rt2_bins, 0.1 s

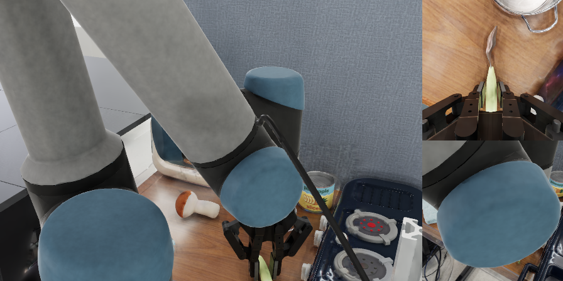R 264 -75 23, 0 0 -100, 49 -87 0, 20. Camera -267 -222 479, 83 37 -41, 41 -91 0

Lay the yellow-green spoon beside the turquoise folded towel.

0 128 128 128 128 128 128 254
